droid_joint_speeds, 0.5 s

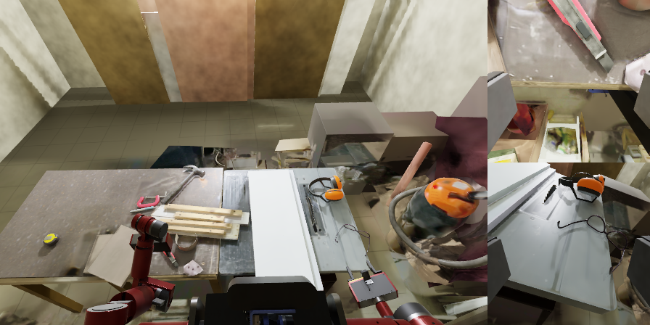R joints 52 -86 78 115 -50 -13 -150, 294 -436 123, 93 5 -36, 17 -94 30, 78. L joints -114 -90 106 -116 -10 139 -24, 373 438 128, -1 0 -100, 4 -100 0, 78. Camera -78 45 1184, 69 0 -72, -1 -100 -2

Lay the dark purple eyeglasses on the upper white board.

[-0.03, 0.76, 0.06, -0.05, 0.03, 0.24, 0.56, 0.00, 0.00, 0.00, 0.00, 0.00, 0.00, 0.00, 0.00, 0.01]
